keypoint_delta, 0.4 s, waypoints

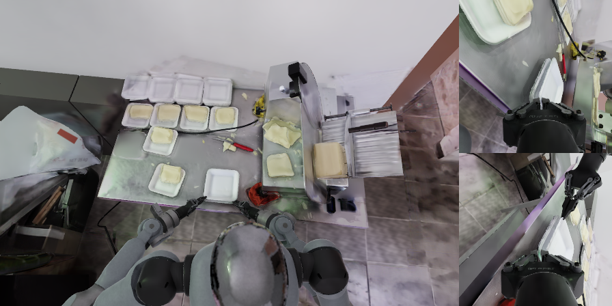R 10 1284 300, -64 59 49, -38 -80 47, 8. L -119 1263 316, 64 50 58, 39 -87 31, 6. Camera 1306, 0 92 39, 100 1 0

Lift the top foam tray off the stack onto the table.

R500499501497495502501502498 L492479510501504496504496499
